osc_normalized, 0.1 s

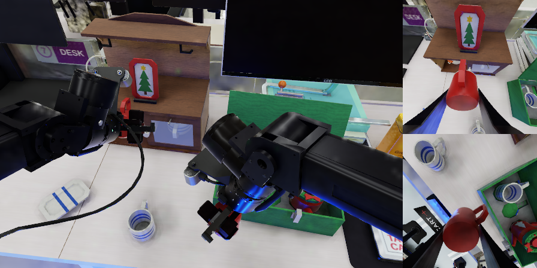R 231 -24 136, 13 22 -97, 82 -57 -2, 54. L 376 209 195, 75 0 -66, 3 -100 3, 54. Camera -17 -6 607, 68 8 -72, 12 -99 0

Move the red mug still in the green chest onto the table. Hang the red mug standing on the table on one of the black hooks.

[-0.032, 0.077, -0.041, 0.004, 0.002, 0.019, 0.00, 0.045, 0.040, 0.003, 0.003, -0.074, -0.007, 0.02]
